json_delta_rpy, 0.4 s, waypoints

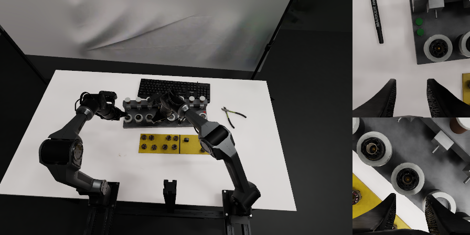R 383 62 107, 19 19 -96, 72 -70 1, 33. L 339 301 139, 25 -1 -97, -4 -100 0, 33. Camera -131 -20 983, 50 1 -86, 6 -100 2

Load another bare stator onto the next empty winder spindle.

{"right": {"position": {"x": -33.7, "y": -110.9, "z": -16.3}, "rotation": {"roll": 0.9, "pitch": -0.6, "yaw": 11.2}, "grip": 0.32}, "left": {"position": {"x": 0.1, "y": -0.2, "z": 0.0}, "grip": 0.33}}
